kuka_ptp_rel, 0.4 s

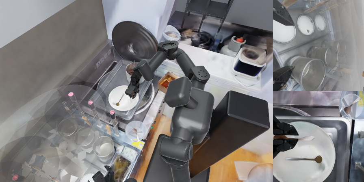R joints -97 -49 97 -127 -35 74 48, 424 -145 135, 10 8 -99, 99 3 10, 11. L joints 22 23 45 -133 2 55 -64, 368 443 131, 75 -29 -59, -36 -93 -1, 108. Camera 68 511 1187, 26 -55 -80, -90 -43 0

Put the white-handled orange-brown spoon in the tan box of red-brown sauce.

R: PTP_REL {A1 0.77, A2 -3.39, A3 -2.97, A4 -4.21, A5 -1.81, A6 2.32, A7 -2.18}
R: GRIP(0.0)
